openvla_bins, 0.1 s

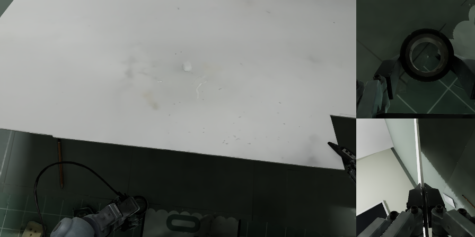R 345 62 819, -63 -60 50, -5 67 74, 4. L -126 270 1123, 41 -4 91, 58 79 -22, 58. Camera 1199, 0 -27 -96

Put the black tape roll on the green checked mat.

128 128 128 128 128 128 0 124 139 130 128 128 128 42
